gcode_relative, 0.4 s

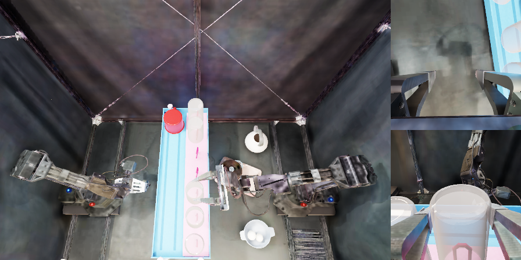R -47 5 392, -9 99 -4, 100 9 1, 56. L 44 273 83, 36 -28 -89, -17 -96 23, 62. Camera -208 -7 1213, 43 2 -90, 1 -100 -1

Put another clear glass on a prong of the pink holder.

T1 G91 G1 X-0.1 Y0.3 Z-5.4 A0.0 B0.0 C0.0 S41.1
